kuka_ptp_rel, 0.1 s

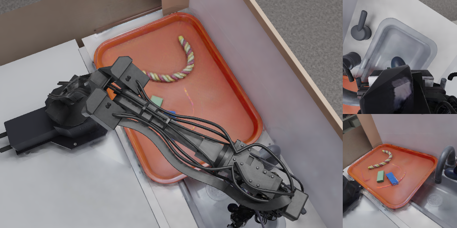R joints -55 31 -27 1 84 5, 244 -349 183, 1 -2 -100, -87 -49 0, 25. Camera 68 -390 882, 16 35 -92, 91 -40 0

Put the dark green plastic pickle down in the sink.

PTP_REL {A1 -0.02, A2 0.80, A3 2.09, A4 0.01, A5 -2.90, A6 -0.06}
GRIP(0.0)
